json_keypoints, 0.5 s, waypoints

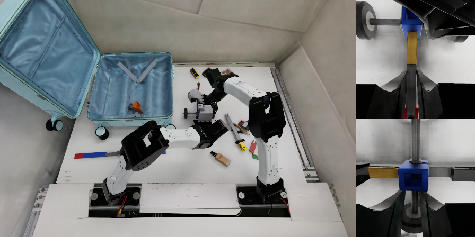R 391 -96 31, -9 51 -86, 99 1 -10, 23. L 320 -68 28, 84 1 -54, 0 -100 -1, 14. Camera -115 39 850, 51 0 -86, -1 -100 -1
{"right": {"points": [402.1, -156.7, 134.0, 370.0, -95.9, 33.4, 412.3, -95.6, 29.1]}, "left": {"points": [219.6, -68.8, 93.0, 320.4, -84.6, 27.5, 320.3, -50.6, 28.0]}}

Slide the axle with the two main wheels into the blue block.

{"right": {"points": [402.1, -156.7, 134.0, 370.3, -95.9, 33.3, 412.0, -95.6, 29.1]}, "left": {"points": [218.8, -63.4, 92.1, 319.2, -73.4, 26.4, 319.5, -53.4, 26.8]}}
